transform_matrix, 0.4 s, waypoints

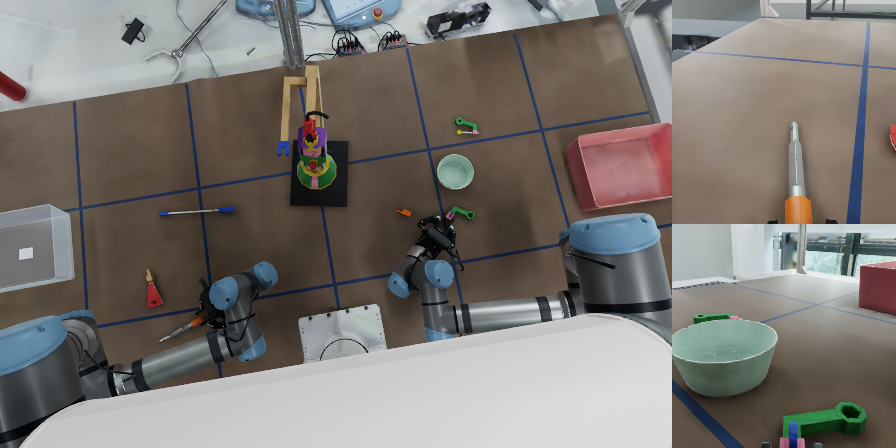R 345 -405 24, 60 -71 -37, -76 -65 0, 29. L 175 425 28, -27 80 -54, 95 30 -3, 34. Camera 155 -8 1347, 18 -3 -98, -18 -98 -1
right matrix: 0.244 -0.761 0.601 0.345 -0.283 -0.649 -0.706 -0.405 0.927 0.002 -0.374 0.024; gripper: 0.029
left matrix: -0.135 0.954 -0.266 0.175 0.520 0.297 0.801 0.425 0.844 -0.030 -0.536 0.028; gripper: 0.034

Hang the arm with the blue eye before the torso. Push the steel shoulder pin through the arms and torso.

right matrix: 0.245 -0.760 0.602 0.354 -0.279 -0.650 -0.707 -0.417 0.929 0.006 -0.371 0.019; gripper: 0.030
left matrix: -0.133 0.955 -0.265 0.170 0.520 0.295 0.801 0.437 0.843 -0.032 -0.536 0.020
